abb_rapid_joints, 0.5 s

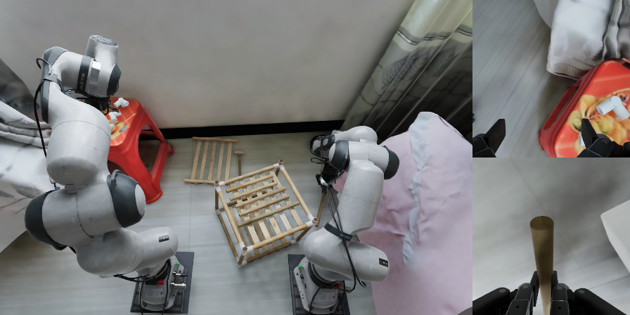R joints -15 55 -2 -96 -4 113 9, 445 -487 67, -60 8 -80, -35 -92 16, 18. L joints 19 -12 -5 -111 27 90 -108, 411 563 616, -25 43 -87, 87 50 0, 89. Camera -170 26 1345, 54 0 -84, 2 -100 2
T_ROB_R: MoveAbsJ [-14.8,54.9,-2.0,-95.6,-3.6,113.2,9.1], vmax, fine, tool0;
T_ROB_R: g_MoveTo 17.7;
T_ROB_L: MoveAbsJ [19.3,-12.1,-5.1,-110.5,27.4,89.7,-108.4], vmax, fine, tool0;
T_ROB_L: g_MoveTo 89.1;

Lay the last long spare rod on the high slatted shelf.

T_ROB_R: MoveAbsJ [-9.3,35.3,0.9,-116.5,-11.4,117.8,1.3], vmax, fine, tool0;
T_ROB_R: g_MoveTo 0.0;
T_ROB_L: g_MoveTo 89.2;
